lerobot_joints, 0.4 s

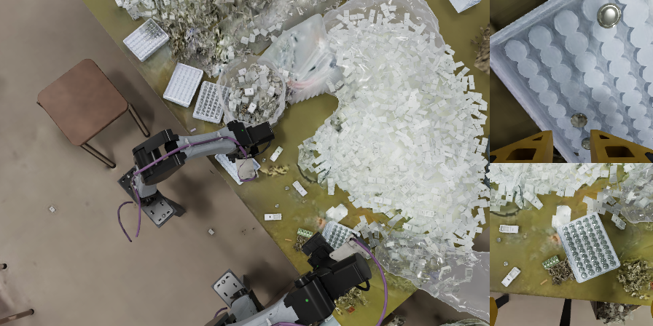R joints -13 76 99 -83 -7 -11, 276 -272 321, 51 1 -86, 1 -100 -1, 93. L joints -20 108 70 -50 0 98, 323 115 30, 4 -1 -100, -88 47 -4, 19. Camera 136 -95 1357, 13 14 -98, 73 -69 0
{"right_j1.pos": -12.7, "right_j2.pos": 76.2, "right_j3.pos": 98.7, "right_j4.pos": -82.5, "right_j5.pos": -7.0, "right_j6.pos": -11.2, "right_grip.pos": 100, "left_j1.pos": -19.8, "left_j2.pos": 108.4, "left_j3.pos": 70.1, "left_j4.pos": -49.5, "left_j5.pos": -0.3, "left_j6.pos": 98.3, "left_grip.pos": 20}

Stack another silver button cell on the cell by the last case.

{"right_j1.pos": -12.7, "right_j2.pos": 76.2, "right_j3.pos": 98.7, "right_j4.pos": -82.5, "right_j5.pos": -7.0, "right_j6.pos": -11.2, "right_grip.pos": 100, "left_j1.pos": -19.9, "left_j2.pos": 111.0, "left_j3.pos": 70.0, "left_j4.pos": -49.7, "left_j5.pos": -0.3, "left_j6.pos": 98.2, "left_grip.pos": 20}
